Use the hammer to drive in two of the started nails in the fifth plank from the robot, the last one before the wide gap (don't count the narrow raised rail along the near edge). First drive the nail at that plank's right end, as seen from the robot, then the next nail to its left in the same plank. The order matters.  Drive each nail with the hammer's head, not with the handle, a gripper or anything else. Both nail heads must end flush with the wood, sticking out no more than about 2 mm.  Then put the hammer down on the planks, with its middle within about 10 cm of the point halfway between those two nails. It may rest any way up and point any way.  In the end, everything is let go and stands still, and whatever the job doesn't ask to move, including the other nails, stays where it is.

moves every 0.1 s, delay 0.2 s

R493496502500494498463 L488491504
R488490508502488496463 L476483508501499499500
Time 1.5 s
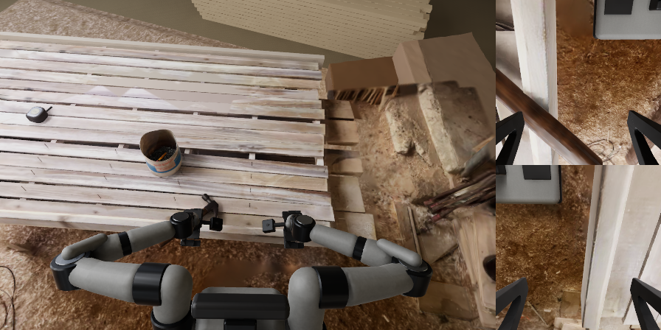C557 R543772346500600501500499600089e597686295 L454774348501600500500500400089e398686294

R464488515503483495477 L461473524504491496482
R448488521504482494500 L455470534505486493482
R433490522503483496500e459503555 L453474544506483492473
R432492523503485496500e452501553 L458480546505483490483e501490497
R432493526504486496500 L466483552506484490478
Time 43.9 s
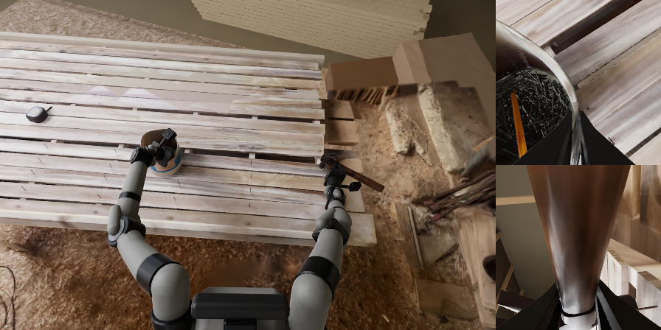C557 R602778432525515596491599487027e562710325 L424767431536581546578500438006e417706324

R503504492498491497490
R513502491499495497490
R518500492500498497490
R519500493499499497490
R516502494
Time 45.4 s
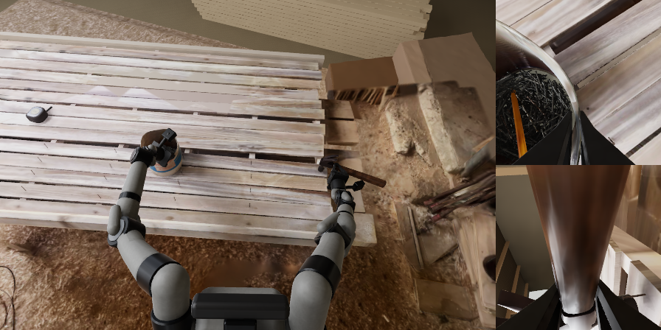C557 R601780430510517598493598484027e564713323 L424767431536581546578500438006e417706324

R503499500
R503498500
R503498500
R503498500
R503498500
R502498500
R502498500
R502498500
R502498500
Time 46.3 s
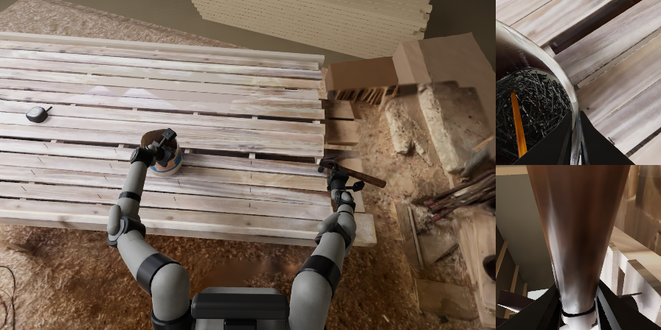C557 R601780430510517598493598483027e564713323 L424767431536581546578500438006e417706324

R502499500
R498499503502504499490
R493499505503507499490
R494499504502506499490
R495498502501504500490
R498498500
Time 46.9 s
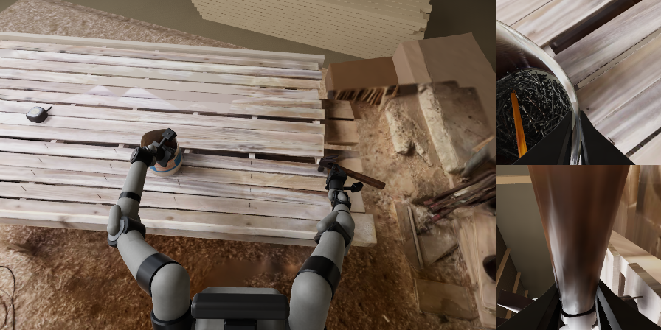C557 R601780430517515597494599486027e564712324 L424767431536581546578500438006e417706324

R501498500
R503499499
R506499498
R508500497
R510500496
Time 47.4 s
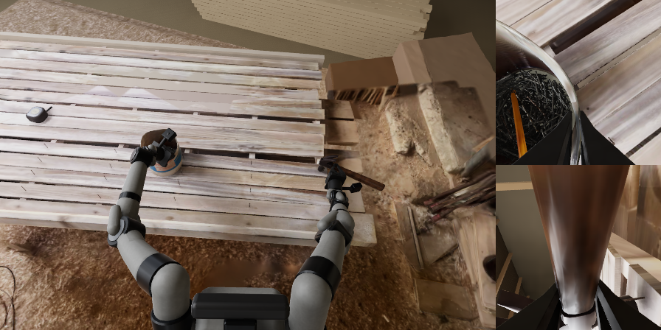C557 R601780430519515597493599486027e564711324 L424767431536581546578500438006e417706324

R512500495
R513500495
R513500495
R513500495
R513500496
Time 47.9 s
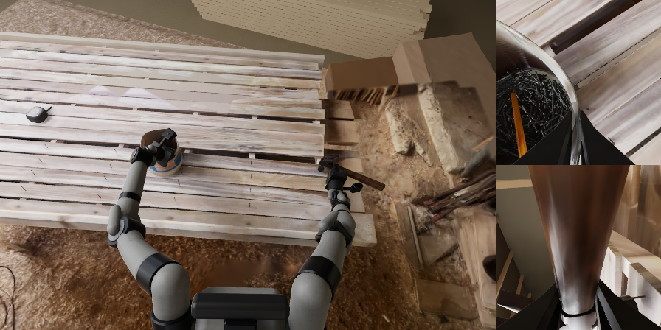C557 R601780430517515597492599487027e564711324 L424767431536581546578500438006e417706324

R512500496
R513500496
R513500496
R513500496
R513501495
R513500495
R512500496
R513500496
R513500496
R513500496
R524500491
R535500487
R521501492499503498490
R508501498498505497490
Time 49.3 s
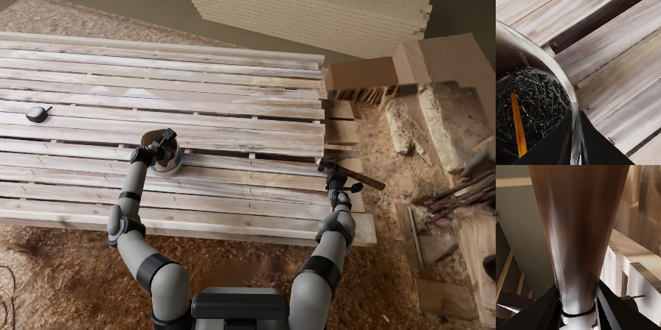C557 R601780429514514598491599487027e565711324 L424767431536581545578500438006e417706324

R509500498499505497490
R510500497499503498490
R510500497
R510500497
R510500497
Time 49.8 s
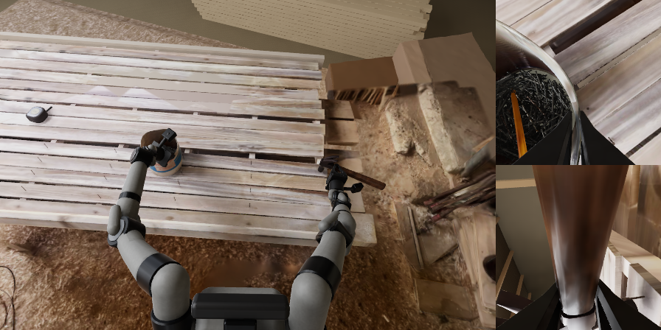C557 R601780430517515597492599486027e564711324 L424767431536581545578500438006e417706324

R510500497
R510500497
R510500497
R510500497
R510500497
R510500497
R510500497
R510500497
R500501503501502497490
R490501509501502496490
R491502507501501497490
R494502503
R500503498
R507503495
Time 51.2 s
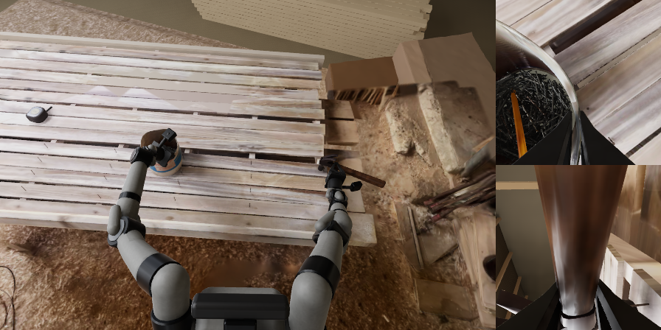C557 R601779431520513597497599487027e563713324 L424767431536581545578500438006e417706324

R533503484
R558503474
R529493487498503498490
R497482501498507494490
R500500500500500500490
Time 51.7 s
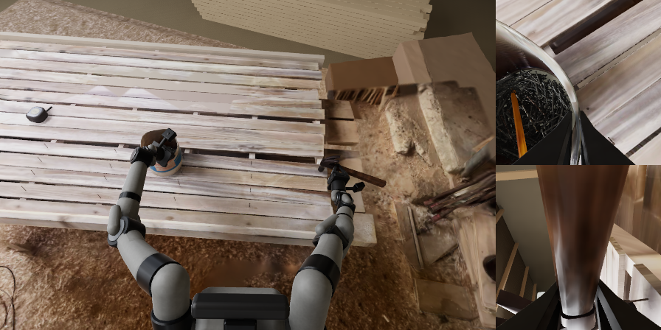C557 R602780430511512599491599489027e564716323 L424767431536581545578500438006e417706324

R500500500500500500490
R499512494497503499490
R481515497496498502490
R476507505500496503490
R480503506500496503490
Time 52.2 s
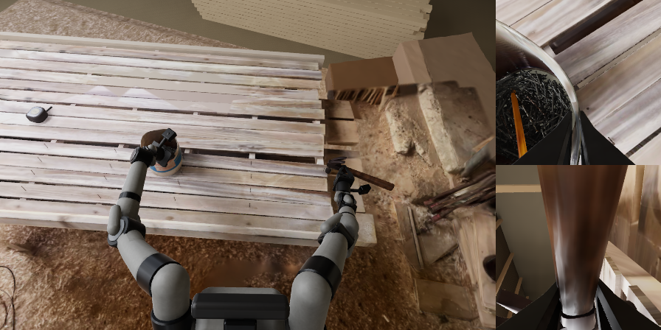C557 R608780427520513597496599487027e566712323 L424767431536581545578500438006e417706324

R480503506500496503490
R480504506500496503490
R481504505500496503490
R482504504500497503490
R484504503499497503490
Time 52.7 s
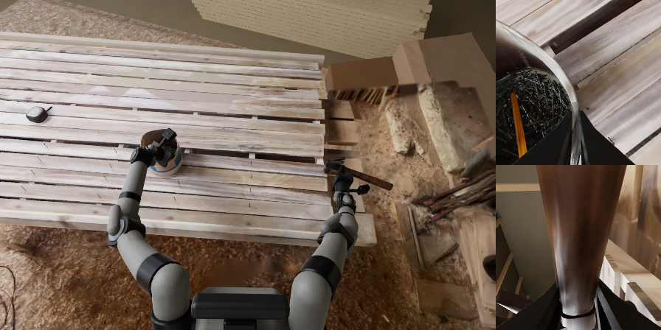C557 R608779428520512597496599488027e566711323 L424767431536581545578500438006e417706324

R485503504500497502490
R488491501500498502490
R489482498499497503490
R487473502500503502490
R494471502500511500490
R486482513499506498490
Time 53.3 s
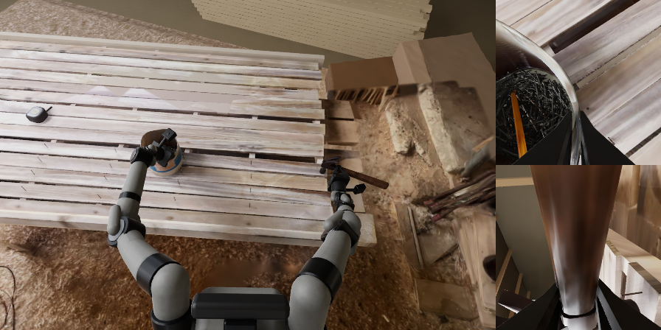C557 R598776428515516598490598486027e566706324 L424767431536581545578500438006e417706324

R470494526500497498490
R459514524499493498490
R446531516498491500490
R461538504496494501490
R483532499497498500490
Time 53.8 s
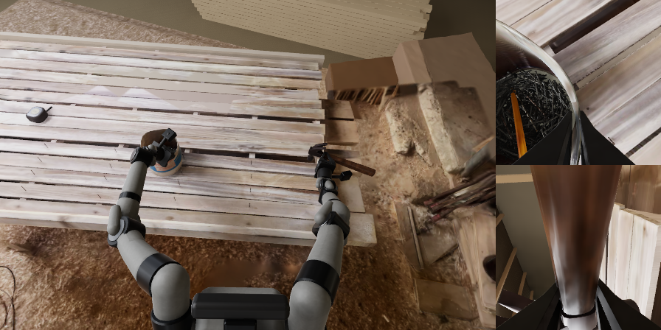C557 R580772440512513598493599488027e559704327 L424767431536581545578500438006e417706324

R504516498
R515506497499503498490
R514503497
R513503497
R513503497
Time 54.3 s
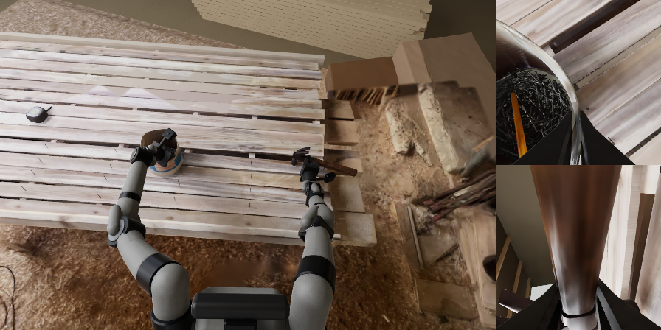C557 R572780440508515599492599486027e553712328 L424767431536581545578500438006e417706324

R512503497
R512504497
R511503497
R508502498
R505501499
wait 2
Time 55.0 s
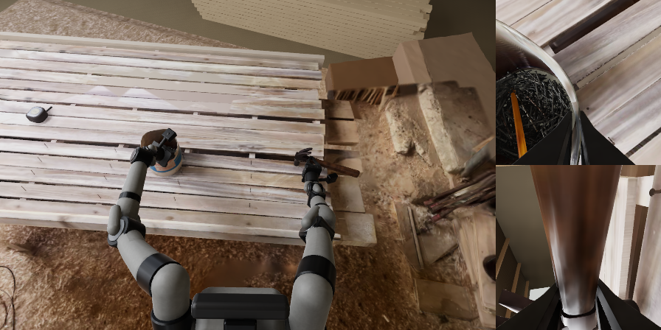C557 R575781440510516598493599485027e553713328 L424767431536581545578500438006e417706324

hold
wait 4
R525499493501505499490
R550497486501509498490
R611496460502520498490
R660493440502528498490
